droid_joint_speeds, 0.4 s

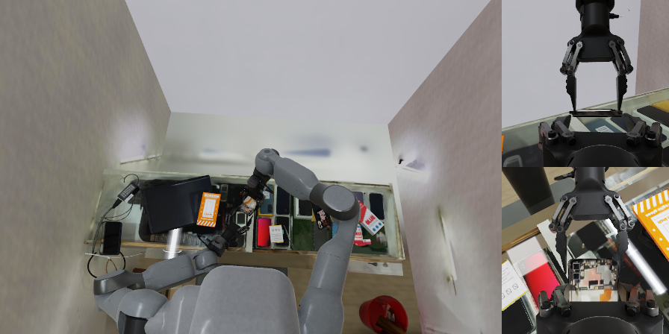R joints 24 70 -85 66 25 21 -72, 451 -20 92, -35 20 -92, 50 86 0, 70. L joints 49 -48 42 -101 -29 -12 -34, 427 -6 87, 85 -49 -19, -50 -87 -1, 80. Camera 74 -36 1360, 42 1 -91, 6 -100 1

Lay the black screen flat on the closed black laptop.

[0.00, 0.00, 0.00, 0.00, 0.00, 0.00, 0.00, 0.38, 0.00, 0.00, 0.00, 0.00, -0.02, 0.00, 0.01, 0.31]
